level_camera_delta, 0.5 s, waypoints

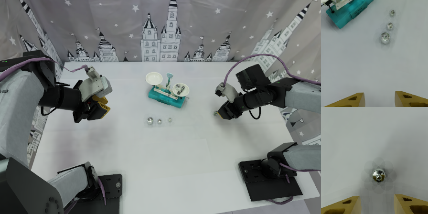R 290 567 339, -28 92 26, 71 1 71, 26. L -145 443 268, 64 72 28, 41 -1 -91, 25. Camera 626, 5 85 52, 100 -6 0

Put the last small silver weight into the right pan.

R496495503504498503501 L500500500500500499501
